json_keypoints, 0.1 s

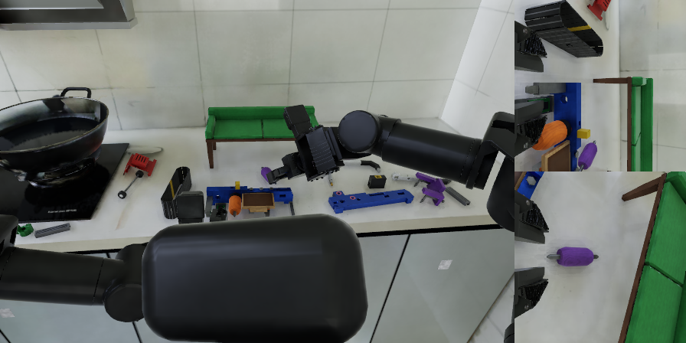R 655 -105 59, 67 24 -71, 34 -94 0, 29. L 543 98 41, 96 -5 -26, -5 -100 0, 34. Camera -67 20 562, 83 -7 -55, -8 -100 0
{"right": {"points": [575.5, -133.9, 143.5, 647.2, -82.3, 58.7, 663.6, -128.1, 58.6]}, "left": {"points": [427.2, 104.0, 72.5, 541.5, 70.6, 41.5, 544.4, 124.9, 41.5]}}

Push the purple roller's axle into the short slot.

{"right": {"points": [581.9, -132.3, 136.0, 653.4, -81.0, 51.0, 669.6, -126.2, 50.8]}, "left": {"points": [427.1, 103.9, 72.6, 541.4, 69.7, 41.5, 544.4, 125.7, 41.5]}}
